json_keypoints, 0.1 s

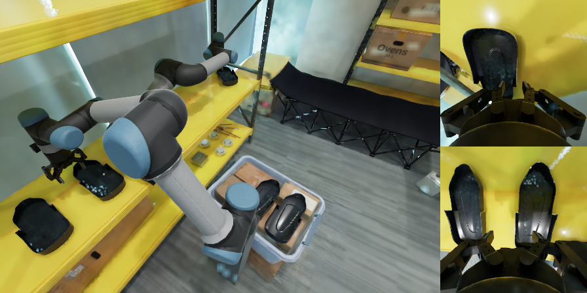R -259 403 153, -7 0 -100, 100 4 -7, 85. L 947 468 105, 31 19 -93, -77 63 -13, 40. Camera -351 -385 848, 58 38 -72, 54 -84 0
{"right": {"points": [-250.6, 402.9, 273.0, -311.4, 400.9, 157.0, -206.9, 404.6, 149.6]}, "left": {"points": [910.3, 445.0, 216.7, 924.1, 486.8, 101.1, 970.3, 449.2, 108.6]}}

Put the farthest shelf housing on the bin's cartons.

{"right": {"points": [-250.6, 402.7, 273.1, -311.5, 400.9, 157.1, -206.8, 404.6, 149.6]}, "left": {"points": [910.5, 446.0, 212.1, 923.8, 487.9, 96.6, 969.7, 450.5, 103.7]}}
